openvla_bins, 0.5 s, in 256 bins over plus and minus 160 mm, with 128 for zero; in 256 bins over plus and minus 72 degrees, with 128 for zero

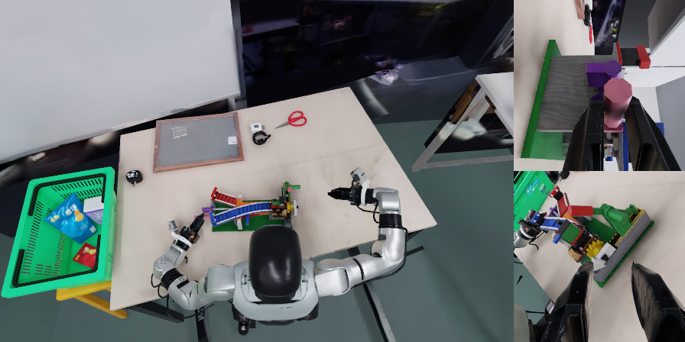R 258 74 1017, -84 -5 54, 54 -24 81, 30. L -199 168 1095, 49 -76 43, -3 -51 -86, 14. Camera 1095, -2 -51 -86

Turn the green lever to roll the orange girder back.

128 128 128 128 128 128 92 118 127 128 129 128 128 0
